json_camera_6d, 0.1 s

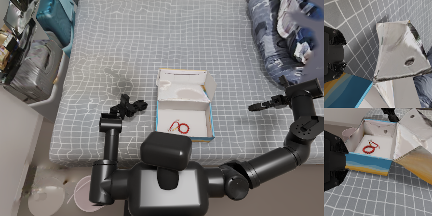R 504 4 1041, -72 25 64, 69 16 71, 0. L -116 -28 1245, 68 -29 67, 69 57 -46, 0. Camera 1757, 2 -42 -91
{"right": {"position": [0.504, 0.004, 1.041], "rotation": [-0.075, -0.955, 0.289, 0.687, 0.161, 0.709], "gripper": 0.000}, "left": {"position": [-0.116, -0.028, 1.245], "rotation": [0.247, -0.770, -0.588, 0.686, 0.567, -0.455], "gripper": 0.000}}

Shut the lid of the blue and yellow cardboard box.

{"right": {"position": [0.504, 0.004, 1.041], "rotation": [-0.074, -0.955, 0.288, 0.686, 0.161, 0.710], "gripper": 0.000}, "left": {"position": [-0.086, -0.073, 1.268], "rotation": [0.173, -0.800, -0.575, 0.711, 0.505, -0.489], "gripper": 0.000}}
